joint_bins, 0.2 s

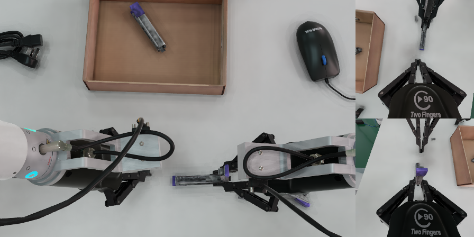R joints 89 -52 -79 51 -59 -69 -1, 404 -64 37, 0 67 -74, 100 0 0, 16. L joints -106 57 99 -75 74 56 -41, 416 61 35, 5 -44 -90, -99 -10 -1, 8. Camera 299 -2 847, 25 1 -97, 0 -100 -1

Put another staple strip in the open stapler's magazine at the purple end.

128 128 128 128 128 128 128 0 154 124 103 155 95 132 195 10
